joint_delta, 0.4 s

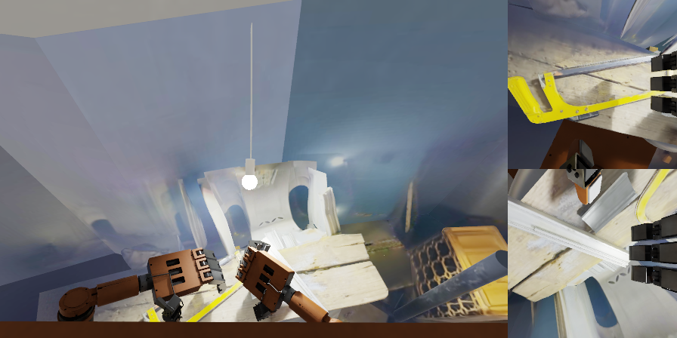R joints 100 -87 -145 -65 -145 6 119, 345 -60 94, 12 -55 -83, -99 -3 -12, 79, tips -131 -41 141, -183 -133 130, -158 -162 128, -134 -188 115. L joints -63 -85 -100 96 -80 -67 -78, 263 217 139, -35 39 -85, 88 -18 -44, 121, tips -132 38 143, -216 177 107, -192 209 104, -161 232 94. Torso joints 641. Base. Camera 84 -1 981, 66 0 -75, 0 -100 0

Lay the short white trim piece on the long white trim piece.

R516489478540511526504499t500500500i501501500m500500500r500500500 Lt500500500i500500500m500500500r500500500 B500500500
